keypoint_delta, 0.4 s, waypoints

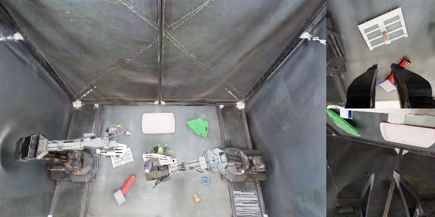R 22 1045 274, 31 60 74, -94 28 17, 30. L -238 1077 232, 0 100 0, 100 0 0, 21. Camera 1243, 2 90 44, 100 -3 0

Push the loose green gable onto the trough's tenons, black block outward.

R498496578533511462530526469 L500500500504500501495500501
